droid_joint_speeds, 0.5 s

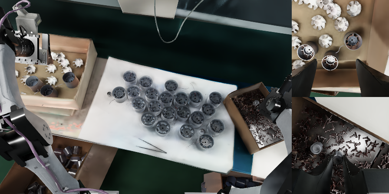R joints -28 94 58 -18 7 9, 333 -422 73, 45 -38 -81, -64 -77 1, 16. L joints 24 122 125 -62 16 25, 468 404 191, 56 -6 -83, -9 -100 0, 66. Camera 49 25 814, 41 1 -91, 2 -100 0

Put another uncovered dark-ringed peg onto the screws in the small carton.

[0.00, 0.00, -0.01, 0.00, 0.00, 0.01, 1.00, 0.00, 0.00, 0.00, 0.00, 0.00, 0.00, 0.24]
